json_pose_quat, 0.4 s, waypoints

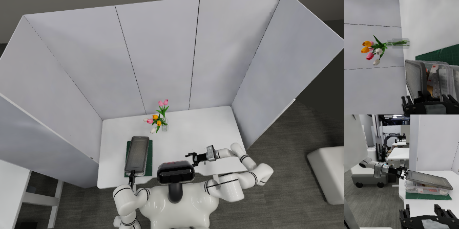R 231 -101 238, 3 90 -43, 100 -3 1, 60. L 224 292 125, 96 -16 -25, -25 4 -97, 10. Camera -110 15 1469, 50 -3 -86, -11 -99 -2
{"right": {"position": [0.231, -0.101, 0.238], "rotation": [0.370, -0.606, -0.588, -0.387], "gripper": 0.060}, "left": {"position": [0.224, 0.292, 0.125], "rotation": [0.395, -0.511, 0.602, -0.468], "gripper": 0.010}}

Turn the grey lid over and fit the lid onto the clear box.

{"right": {"position": [0.232, -0.100, 0.238], "rotation": [0.371, -0.608, -0.586, -0.386], "gripper": 0.061}, "left": {"position": [0.212, 0.295, 0.089], "rotation": [0.369, -0.533, 0.624, -0.437], "gripper": 0.000}}
